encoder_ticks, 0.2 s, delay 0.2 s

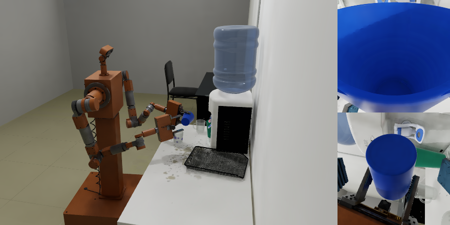R joints 100 -101 -87 -104 60 39 20, 521 -118 193, 85 51 13, 18 -6 -98, 86. L joints -102 -108 147 -107 39 55 -125, 563 -46 198, 88 -46 -14, 16 1 99, 71. Torso joints 0. Base. Camera 643 -1913 922, -10 93 -34, 99 11 0
3181,902,1058,859,2728,2488,2275,86,890,821,3722,831,2489,2674,625,71,0,0,0,2048

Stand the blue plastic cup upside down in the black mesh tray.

3191,886,1049,879,2718,2474,2268,83,890,821,3722,831,2489,2674,625,67,0,0,0,2048
